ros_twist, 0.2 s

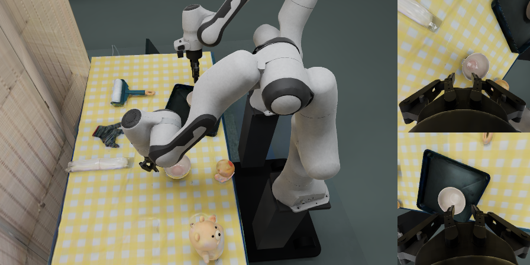R 342 -319 141, -2 21 -98, 7 -97 -21, 45. L 508 153 125, -19 -10 -98, -84 -50 21, 45. Camera 417 801 1142, -5 -61 -79, -100 8 0

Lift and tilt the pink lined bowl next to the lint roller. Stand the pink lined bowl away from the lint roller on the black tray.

right_twist: {linear: {x: 0.001, y: -0.006, z: -0.020}, angular: {x: 0.00, y: -0.03, z: 0.18}}
right_gripper: {position: 0.045}
left_twist: {linear: {x: 0.000, y: -0.002, z: 0.000}, angular: {x: 0.00, y: 0.00, z: 0.00}}
left_gripper: {position: 0.045}
